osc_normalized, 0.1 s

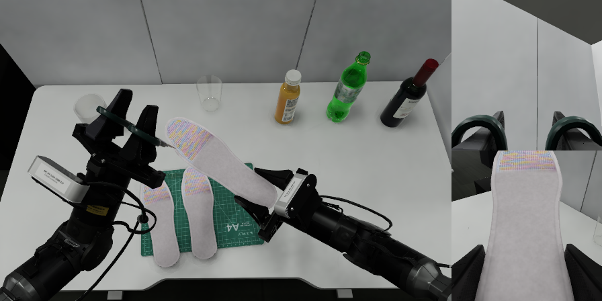R 256 -23 257, 53 81 -24, 84 -55 -1, 59. L 272 138 492, 66 -42 62, -54 -84 2, 36. Camera 21 17 855, 46 1 -89, 1 -100 -1

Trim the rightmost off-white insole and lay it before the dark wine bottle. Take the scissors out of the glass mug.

[0.000, 0.000, 0.000, 0.000, 0.000, 0.000, 0.63, 0.000, 0.000, 0.000, 0.000, 0.000, 0.000, 0.89]
